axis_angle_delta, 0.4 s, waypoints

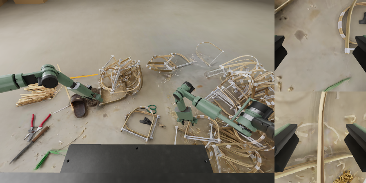R 549 -367 44, -4 -43 -90, -34 -84 42, 56. L 619 258 228, 19 -41 -89, -38 -87 32, 74. Base. Camera 106 -1 899, 66 0 -75, 0 -100 0

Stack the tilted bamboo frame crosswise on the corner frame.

right position: -0.2 0.0 -0.9; rotation: 0.04 -0.34 0.94 0.4; gripper: 1.4
left position: 0.0 0.0 0.0; gripper: 7.5
base: 0.0 0.0 0.0
